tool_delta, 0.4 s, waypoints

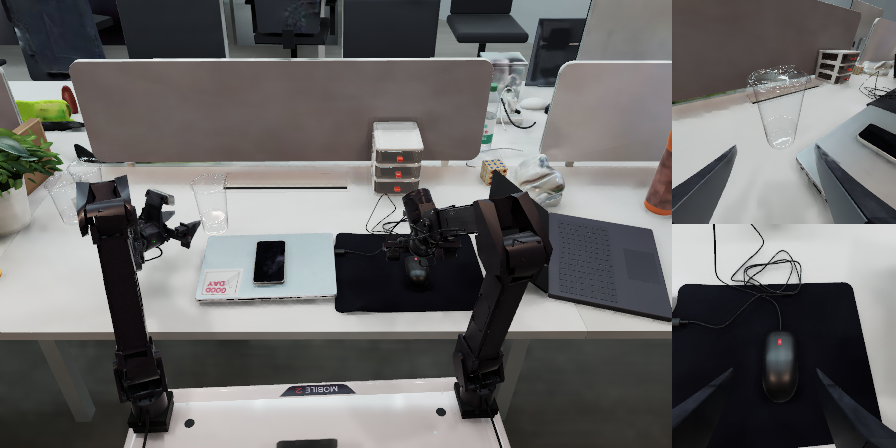R 193 820 991, 4 79 62, 100 -2 -3, 86. L -379 805 1105, 48 18 86, 87 -1 -49, 85. Camera 900, 0 60 80, 100 0 0

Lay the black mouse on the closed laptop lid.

R502511503502502497500 L500500500500500500501
